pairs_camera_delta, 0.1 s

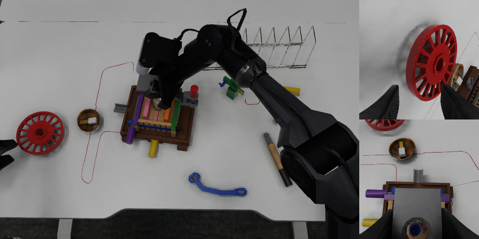R -61 -80 776, -59 26 77, 15 -90 42, 44. L -415 78 834, 49 -23 84, 42 -78 -46, 41. Camera 853, -1 -42 -91

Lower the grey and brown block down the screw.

R: position x=+1 y=+1 z=+3 rotation rx=+0.1 ry=-0.2 rz=+0.1 grip=-44 | L: position x=+0 y=+0 z=+0 grip=+1
